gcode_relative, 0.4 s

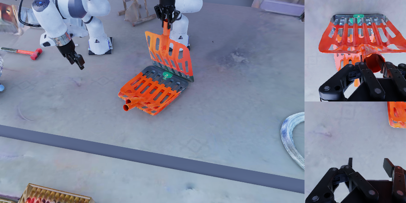R 524 -326 303, -13 10 -99, 63 77 0, 66. L 403 138 432, 2 1 -100, 64 77 3, 28. Camera 1358 -15 1011, -63 5 -78, 8 100 0

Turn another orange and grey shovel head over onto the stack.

T1 G91 G1 X0.0 Y0.0 Z0.0 A0.0 B0.0 C0.0 S66.4
T2 G91 G1 X33.2 Y-27.9 Z-17.4 A-0.1 B0.1 C0.1 S0.1
